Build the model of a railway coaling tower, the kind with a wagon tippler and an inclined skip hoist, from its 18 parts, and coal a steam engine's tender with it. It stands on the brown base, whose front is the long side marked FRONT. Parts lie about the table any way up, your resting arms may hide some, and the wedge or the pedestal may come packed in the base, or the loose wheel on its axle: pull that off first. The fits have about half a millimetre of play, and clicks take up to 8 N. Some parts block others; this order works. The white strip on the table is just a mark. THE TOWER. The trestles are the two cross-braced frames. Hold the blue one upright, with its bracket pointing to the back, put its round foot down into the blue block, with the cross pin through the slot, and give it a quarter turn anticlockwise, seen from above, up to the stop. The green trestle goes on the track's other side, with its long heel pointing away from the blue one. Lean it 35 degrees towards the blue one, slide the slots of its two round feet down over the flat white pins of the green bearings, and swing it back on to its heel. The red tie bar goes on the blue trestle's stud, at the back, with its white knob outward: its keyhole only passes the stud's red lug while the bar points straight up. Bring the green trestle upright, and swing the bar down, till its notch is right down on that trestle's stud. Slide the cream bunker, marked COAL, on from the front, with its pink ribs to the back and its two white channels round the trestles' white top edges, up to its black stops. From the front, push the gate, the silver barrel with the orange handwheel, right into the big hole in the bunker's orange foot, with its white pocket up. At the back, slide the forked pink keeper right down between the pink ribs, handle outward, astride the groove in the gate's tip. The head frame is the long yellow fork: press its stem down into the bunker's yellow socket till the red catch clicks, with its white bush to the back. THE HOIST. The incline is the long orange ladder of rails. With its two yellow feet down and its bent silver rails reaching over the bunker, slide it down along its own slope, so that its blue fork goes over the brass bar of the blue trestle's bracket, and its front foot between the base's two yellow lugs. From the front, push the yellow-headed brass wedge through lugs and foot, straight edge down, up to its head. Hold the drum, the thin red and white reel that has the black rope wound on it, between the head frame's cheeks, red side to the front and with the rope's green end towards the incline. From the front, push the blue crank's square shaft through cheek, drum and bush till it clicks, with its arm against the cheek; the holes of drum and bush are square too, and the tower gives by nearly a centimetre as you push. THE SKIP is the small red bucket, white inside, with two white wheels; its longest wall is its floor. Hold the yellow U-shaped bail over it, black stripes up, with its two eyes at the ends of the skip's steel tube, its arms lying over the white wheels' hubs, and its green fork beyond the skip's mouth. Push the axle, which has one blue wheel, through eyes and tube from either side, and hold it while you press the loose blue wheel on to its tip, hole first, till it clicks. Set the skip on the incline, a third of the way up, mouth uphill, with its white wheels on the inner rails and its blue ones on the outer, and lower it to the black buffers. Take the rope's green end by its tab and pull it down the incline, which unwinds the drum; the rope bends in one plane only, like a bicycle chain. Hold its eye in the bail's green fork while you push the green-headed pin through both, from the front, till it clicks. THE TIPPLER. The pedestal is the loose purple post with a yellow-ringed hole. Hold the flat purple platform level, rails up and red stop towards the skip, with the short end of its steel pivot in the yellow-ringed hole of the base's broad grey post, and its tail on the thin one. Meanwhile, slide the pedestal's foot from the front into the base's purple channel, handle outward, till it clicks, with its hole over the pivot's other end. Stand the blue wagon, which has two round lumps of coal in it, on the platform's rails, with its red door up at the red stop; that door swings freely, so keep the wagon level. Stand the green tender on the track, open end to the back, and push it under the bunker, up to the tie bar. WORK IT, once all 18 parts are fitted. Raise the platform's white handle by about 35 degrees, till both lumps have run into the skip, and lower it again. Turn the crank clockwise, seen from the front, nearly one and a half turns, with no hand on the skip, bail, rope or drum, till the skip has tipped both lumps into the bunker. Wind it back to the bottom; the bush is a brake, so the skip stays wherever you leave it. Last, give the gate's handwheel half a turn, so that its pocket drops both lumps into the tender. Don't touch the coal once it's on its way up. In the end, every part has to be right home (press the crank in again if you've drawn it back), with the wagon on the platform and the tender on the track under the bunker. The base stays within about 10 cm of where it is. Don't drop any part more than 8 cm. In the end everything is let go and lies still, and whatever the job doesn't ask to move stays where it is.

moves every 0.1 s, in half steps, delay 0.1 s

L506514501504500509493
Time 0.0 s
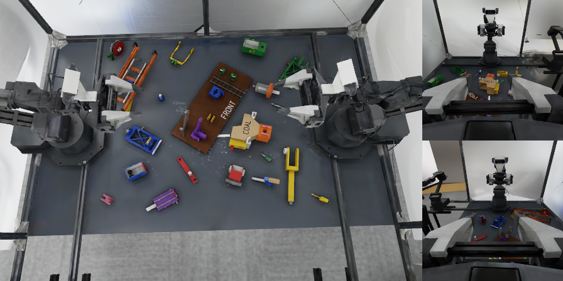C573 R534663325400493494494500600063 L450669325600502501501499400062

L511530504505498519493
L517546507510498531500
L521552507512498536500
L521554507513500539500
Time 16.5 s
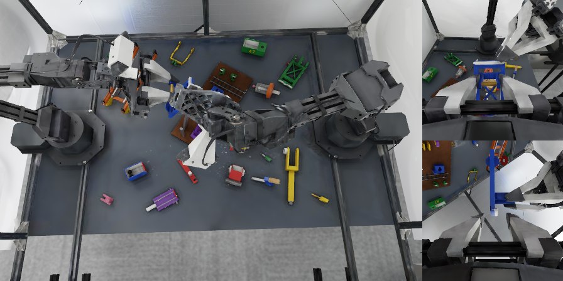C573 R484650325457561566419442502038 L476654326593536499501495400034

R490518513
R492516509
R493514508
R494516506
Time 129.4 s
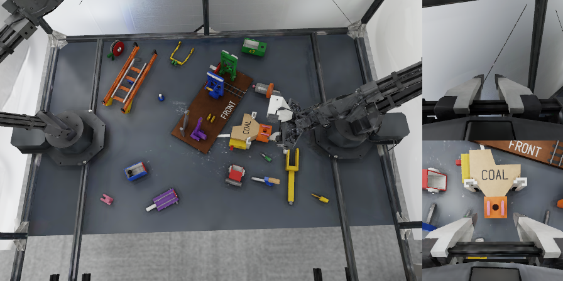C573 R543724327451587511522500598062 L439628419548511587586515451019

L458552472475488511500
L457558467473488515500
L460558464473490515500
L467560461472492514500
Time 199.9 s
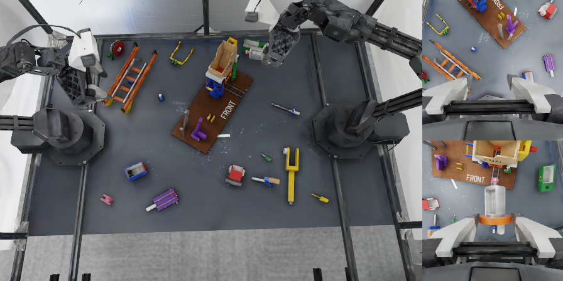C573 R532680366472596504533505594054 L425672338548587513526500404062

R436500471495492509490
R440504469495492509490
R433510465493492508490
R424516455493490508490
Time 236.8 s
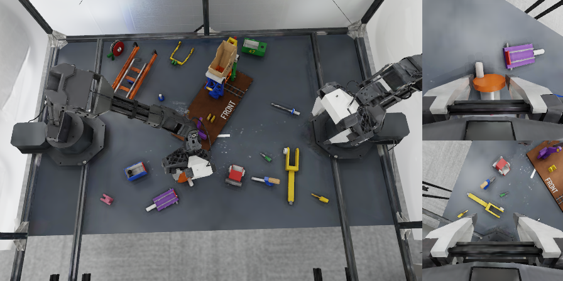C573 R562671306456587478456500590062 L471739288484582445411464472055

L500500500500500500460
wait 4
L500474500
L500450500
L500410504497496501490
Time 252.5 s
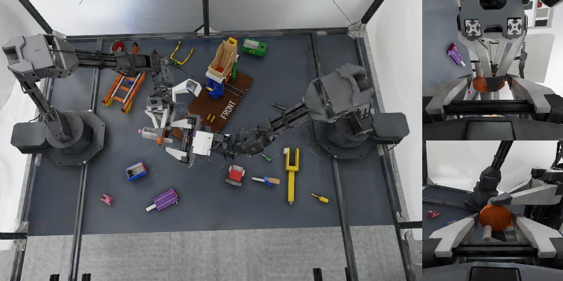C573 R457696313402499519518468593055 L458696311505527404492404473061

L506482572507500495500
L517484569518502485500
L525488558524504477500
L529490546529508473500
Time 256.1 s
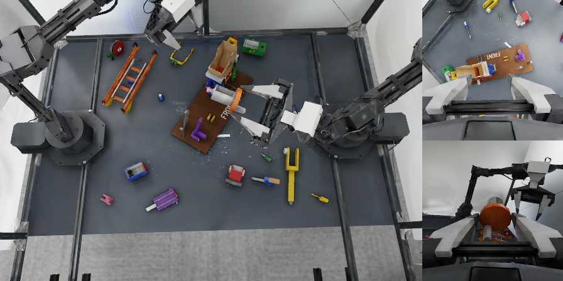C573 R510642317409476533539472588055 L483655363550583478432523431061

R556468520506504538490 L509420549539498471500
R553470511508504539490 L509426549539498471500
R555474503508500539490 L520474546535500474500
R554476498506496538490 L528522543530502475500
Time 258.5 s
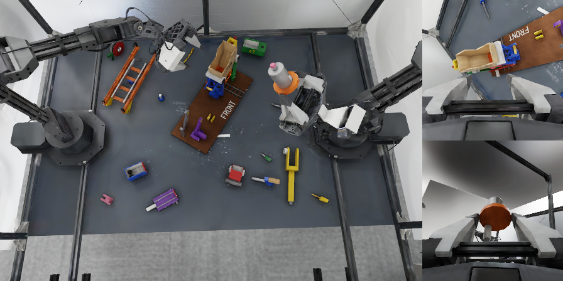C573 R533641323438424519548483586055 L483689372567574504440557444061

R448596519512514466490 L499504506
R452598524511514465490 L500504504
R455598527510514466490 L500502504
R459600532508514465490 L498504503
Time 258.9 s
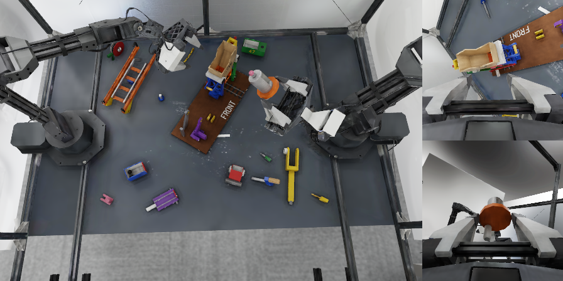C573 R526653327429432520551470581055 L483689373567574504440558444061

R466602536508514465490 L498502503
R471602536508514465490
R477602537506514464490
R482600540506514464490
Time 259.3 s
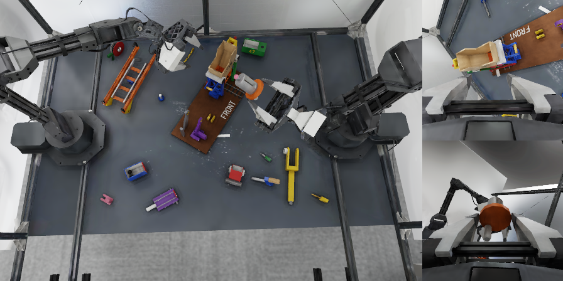C573 R521666334421443525553459574055 L483689373567574505440558444061

R484602541505514466490
R491578529503510474490
R498576529503510474490
R500584532502510471490
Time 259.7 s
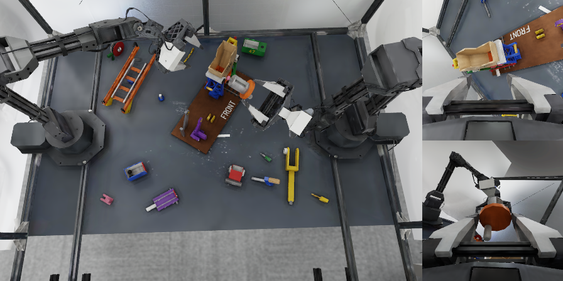C573 R518677339417453529552451570055 L483689373567574505440558444061

R502596542502514467490
R503574531501510473490
R508574530500510475490
R512586536500512470490
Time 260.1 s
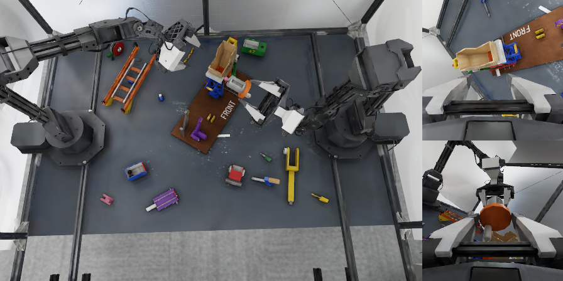C573 R518687345414463534550444566055 L483689373567574505440558444061

R516596546501514466490
R515572534500510475490
R521572532499510474490
R525580533498510471490
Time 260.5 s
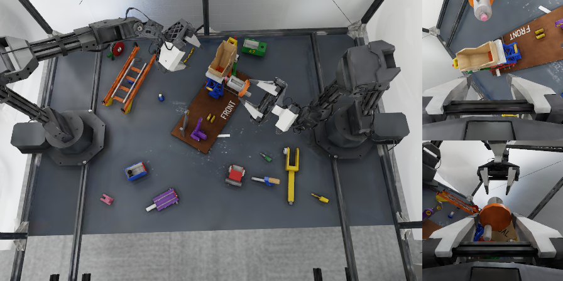C573 R519698351412473540547437562055 L483689373567574505440558444061

R529592542498514467490
R526570531499510474490
R530570528499510474490
R534576530497512473490
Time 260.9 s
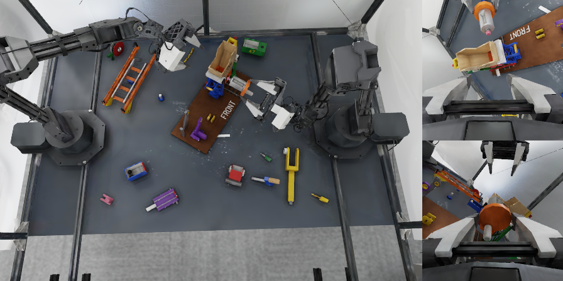C573 R522708357412484545543432559055 L483689373567574505440558444061

R536576529495512472490
R534566528496510475490
R531558527497508477490
R528552523496508479490
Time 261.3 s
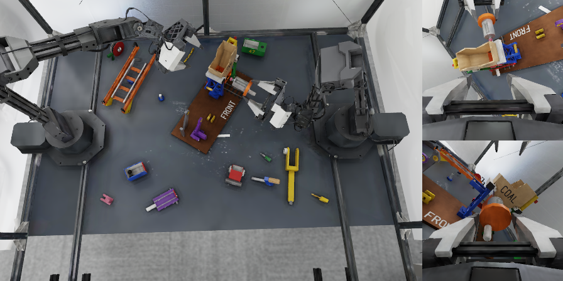C573 R525716362414493550539428558055 L483689373567574505440557444061

R524542514496506482490
R513532510499504486490
R505524507498502487490
R501522510499502490490
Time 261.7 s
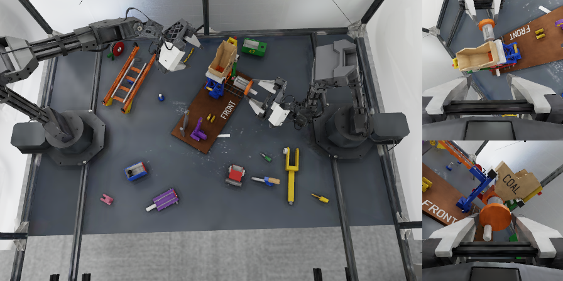C573 R525719364415498552537427557055 L483689373567574505440557444061

R499516511499502493490
R499514511498502495490
R497514510499500493490
R501514507499500493490
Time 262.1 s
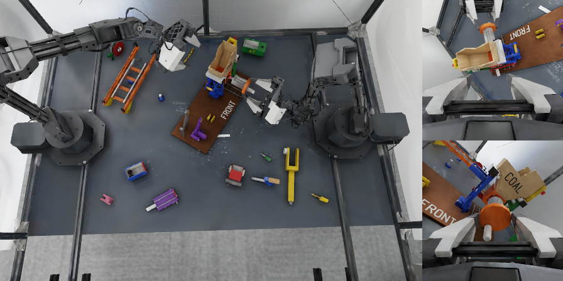C573 R523720366415499552536427557055 L482689373567574505440557444061

R504512505
R506510501
R510510499
R510510499
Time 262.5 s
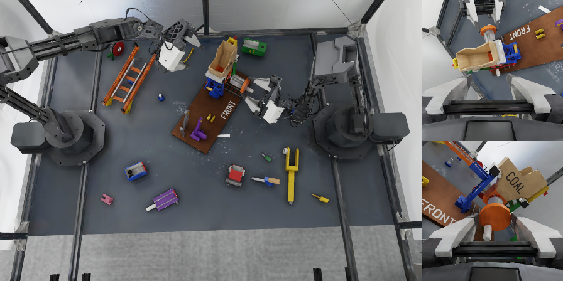C573 R523721366415499552536426557055 L482689373567574505440557444061

R510510499
R510508499
R510510499
R507506499
R503504499
R503504499
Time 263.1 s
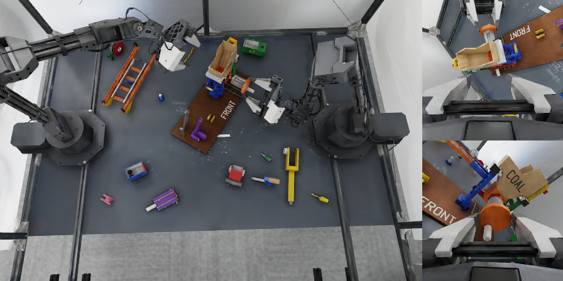C573 R524721366415500552535426557055 L482689373567574505440557444061

hold
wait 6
R494500503
R490498506499500502490
R486498508
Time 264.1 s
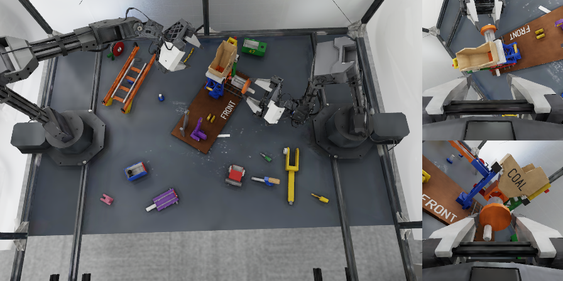C573 R524722366415502553534426558055 L482689373567574505440557444061

R483494514498498503490
R481492514
R481490514
R483486509
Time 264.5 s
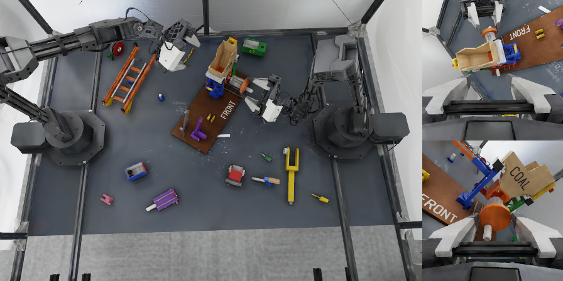C573 R522723368414503552533426559055 L482689373567574505440557444061

R487486507502500505490
R491484504502500505490
R491484504501500507490
R491484504501500507490
R491484504501500507490
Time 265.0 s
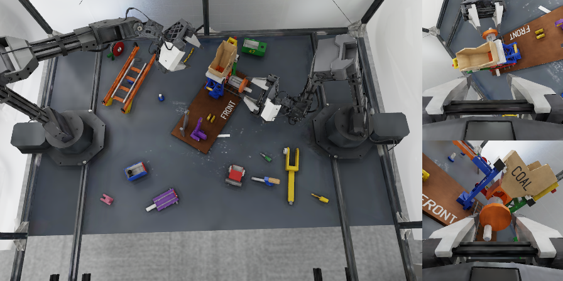C573 R521723368414504551532426559055 L482689373567574505440557444061

R495486504
R496490503
R499494502
hold
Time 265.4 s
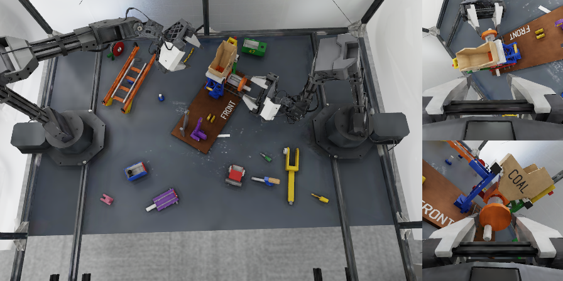C573 R520722369414501552534427559055 L482689373567574505440557444061

hold
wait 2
R497498501
R495496502
R496498503
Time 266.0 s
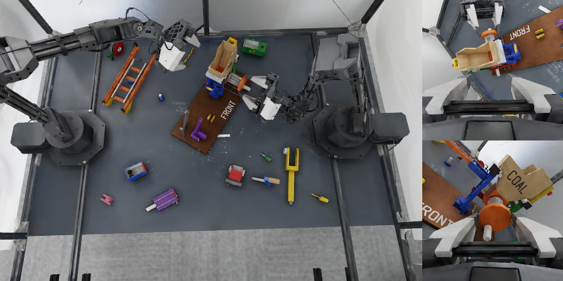C573 R520721369414501552535427559055 L482689373567574505440557444061

hold
hold
hold
hold
hold
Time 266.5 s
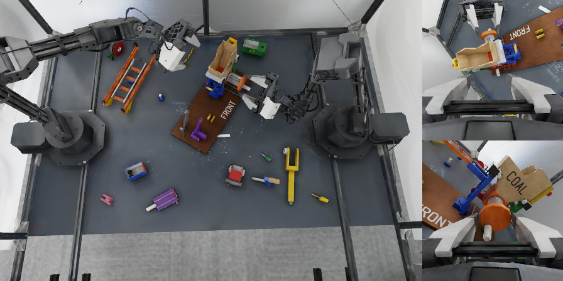C573 R520721369414501552535427559055 L482689373567574505440557444061

R499502502
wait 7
R497502501
R496504503
R496504503
R496504503
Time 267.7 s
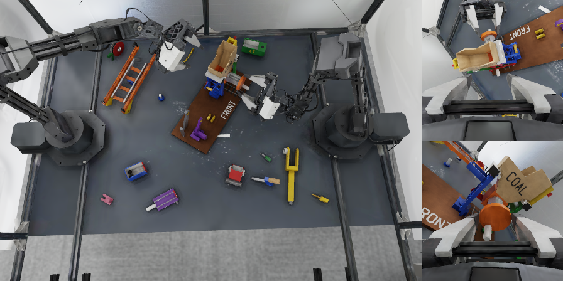C573 R519721369414500551535427559055 L482689373567574505440557444061

R496504503
R495504502
R491504504
R486504508
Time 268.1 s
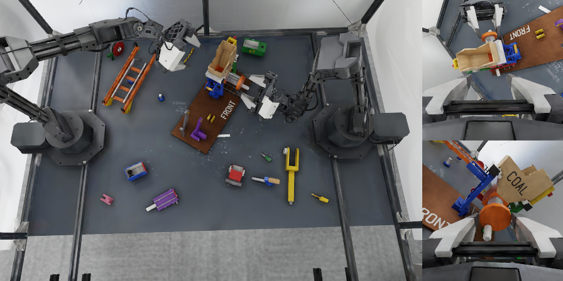C573 R518721370414501552535427559055 L482689373567574505440557444061

R490504506
R490504506
R487504507
R491504504
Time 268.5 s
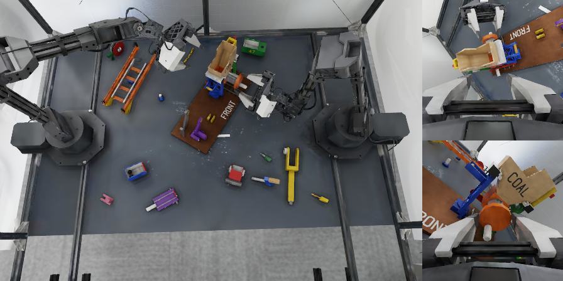C573 R517721371414501552535427559055 L482689373567574505440557444061

R492504507
R489504508
R490504506
R490504506
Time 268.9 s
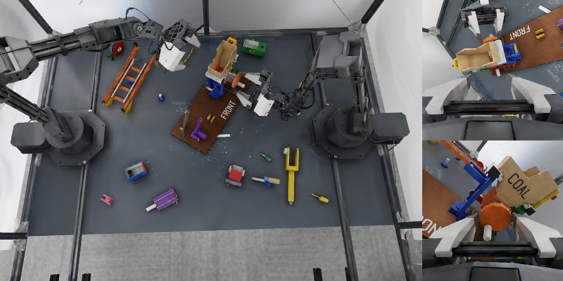C573 R515721372414500552535427559055 L482689373567574505440557444061

R487504507
R489502508
R493504505
R494504503
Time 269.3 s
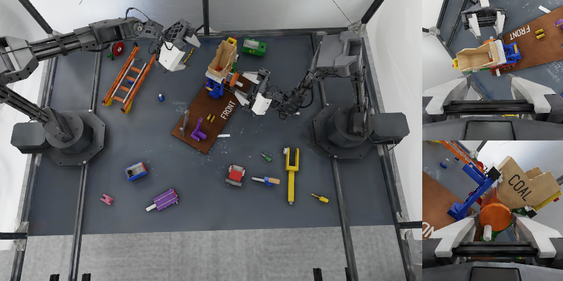C573 R513721373414501552535427559055 L482689373567574505440557444061

R493504505
R493504505
R494504506
R494502503
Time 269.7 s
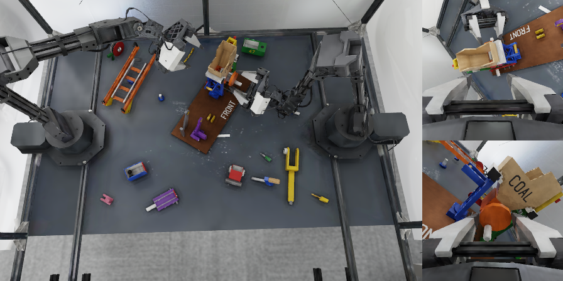C573 R512721373414501551535427559055 L482689373567574505440557444061

R491502504
R490504506
R489504508
R488502509
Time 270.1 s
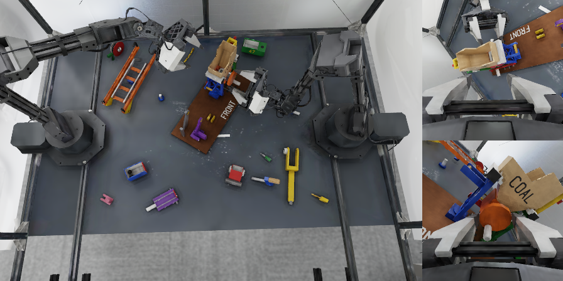C573 R511721374414501552535427559055 L482689373567574505440557444061

R489504508
R491504504
R493504505
R493504505
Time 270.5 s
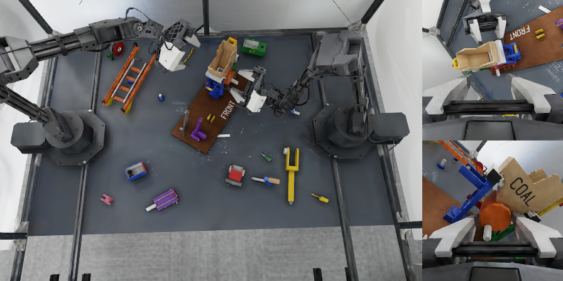C573 R510721375414501552535427559055 L482689373567574505440557444061

R493502505
R493502505
R494504503
R500500500
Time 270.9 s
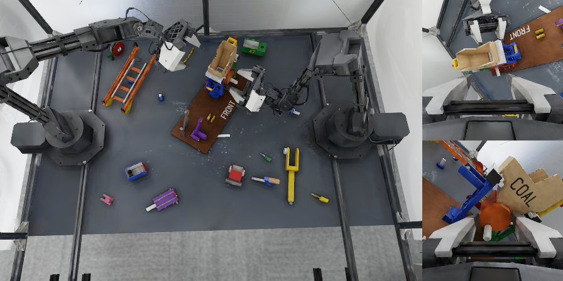C573 R509721376414501552535427559055 L482689373567574505440557444061

hold
R501502498
R503500499
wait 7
R501500498500500500514
R501502498500500500508
R501500498500500500506
hold
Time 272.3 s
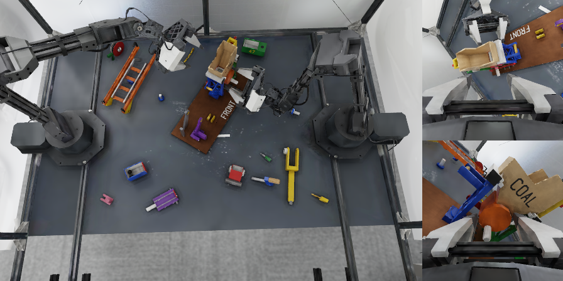C573 R509721376414501552535427559061 L482689373567574505440557444061

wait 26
R514498492 L505510475498506503500
R529500482 L511518447496512507500
R528492479494500499500 L512524424494516510472
R521482479487498499500 L513532411494518515472
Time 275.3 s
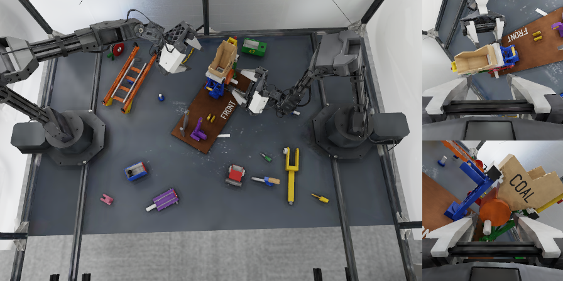C573 R513722374415502552534427559061 L484690367566576501437556446050

R514474483484498500500 L509536411494518515483
R505474487481500496500 L503538412496518516500
R497472489480500495500 L500540413495518518500
R491470491477498496500 L497540411496518519500
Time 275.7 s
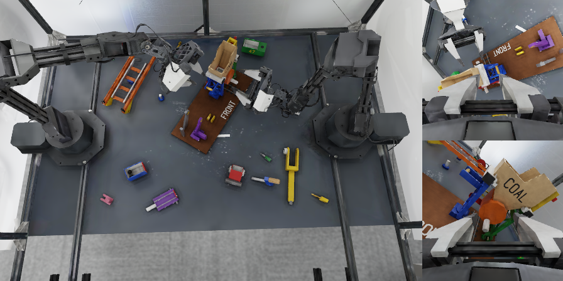C573 R514717371415509551533433566061 L486694353559580493428549451034

R492470489477498496500 L494540412496520519500
R493470487477496496500 L490540412496520519500
R493468484477496496500 L487540413498518520500
R494478490485498498500 L489530441499512513500
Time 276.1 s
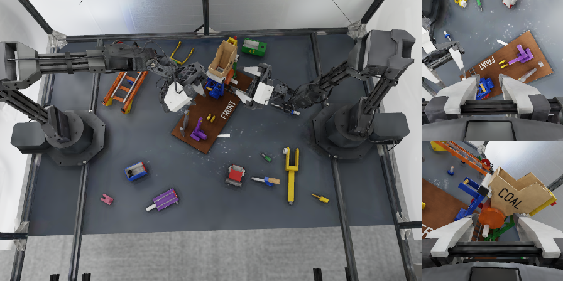C573 R514713370415519548530441575061 L485699338551585486419541458034

R495478488485496498500 L484530443499514513500
R494474485481496496500 L479534435500514516500
R494466483479496497500 L477538423501516519500
R493466480479496497500 L472540411503520520500
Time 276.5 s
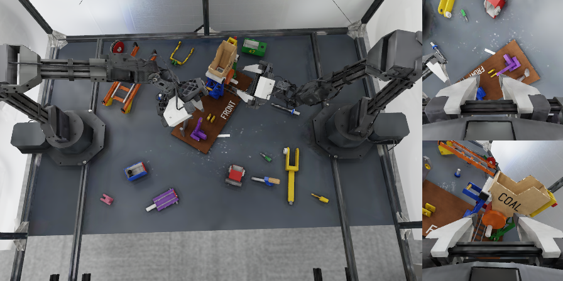C573 R514710367415526545527448581061 L483702328543588482413536465034

R489464478479494497500 L467538415503520520500
R489464478479494497500 L466536421504520518500
R490464476477494496500 L462536424505520519500
R491462479478494494500 L458538424507520520500
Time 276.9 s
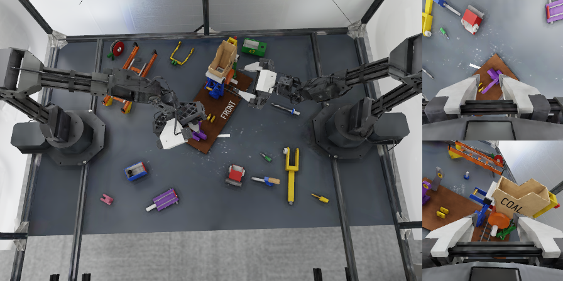C573 R515706363415535538522459588061 L478707314533592480407528475034

R492462477478494494500 L456538423507520520500
R491472488486496497500 L468528450506512515500
R492470489488498498500 L464528454507514513500
R495466488484498496500 L457532451510514515500
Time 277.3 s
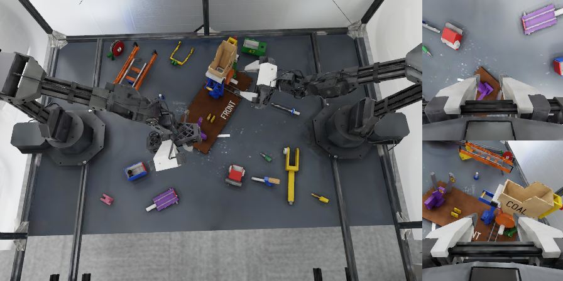C573 R515703360416543532518468593061 L473710303525595480404522484034

R497460485482496495500 L447534436511518518500
R502460485482496492500 L440534427513522518500
R506460490482494492500 L438534435515522518500
R504468497488498498500 L454528463511516513500
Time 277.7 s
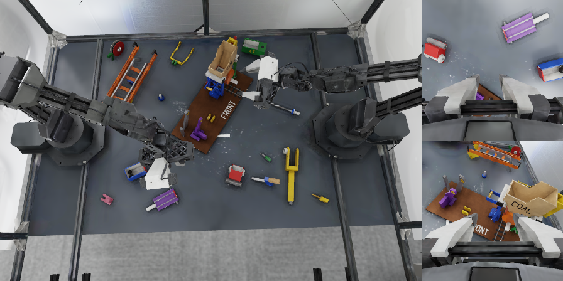C573 R517698356417551523514478597061 L465714292515598484401514495034

R498478503 L475518484505508507500
R493484505 L487514502504502505500
R492484507 L493512505
R492486507 L493512505
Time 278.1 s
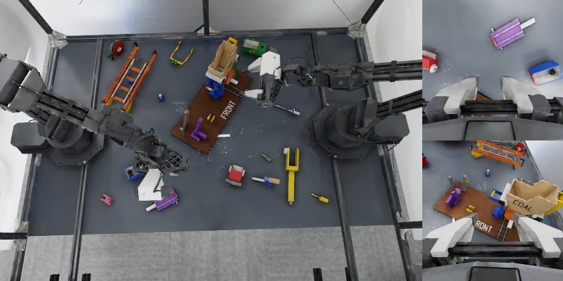C573 R517697356418552522513480597061 L463715289513598486401513499034

R492488507 L492512502
R495494504 L494508503
R496498503 L496506500
L499502502
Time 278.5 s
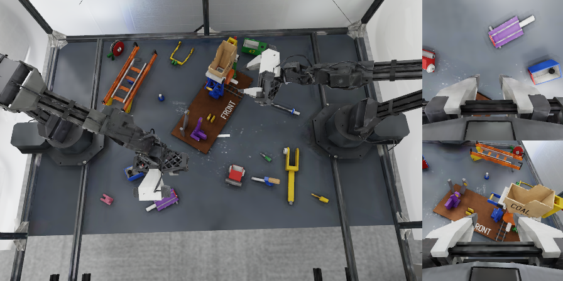C573 R517695356417551522514480597061 L462716290511598487401511499034

hold
hold
R507492495496500495500
R513482489491498491500
R525464475484496487500
